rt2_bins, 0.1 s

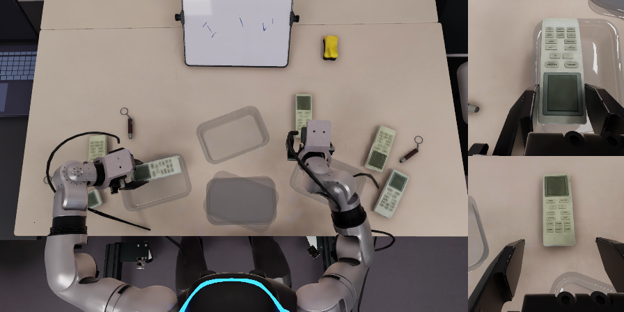R 361 -181 65, 73 -4 -68, -6 -100 0, 69. L 282 222 70, 15 -61 -78, -97 -25 1, 43. Camera 153 -13 846, 21 1 -98, -2 -100 -2

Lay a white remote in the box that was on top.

0 128 128 128 128 128 128 47 128 128 126 129 128 128 255
